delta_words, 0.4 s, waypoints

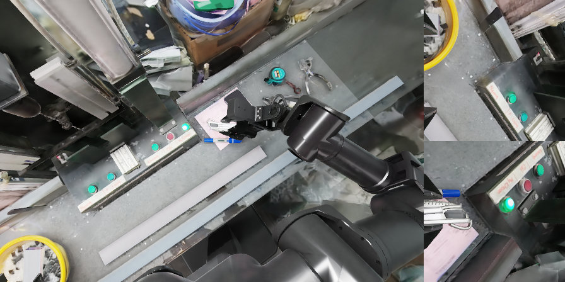R 43 665 182, -66 75 7, 10 -1 99, 30. L -456 547 -225, 0 85 53, 100 0 0, 83. Camera 759, 0 98 20, 100 0 0

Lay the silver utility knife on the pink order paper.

R left 18 down 26 away 17 tipleft 1 close 20 L right 0 open 1
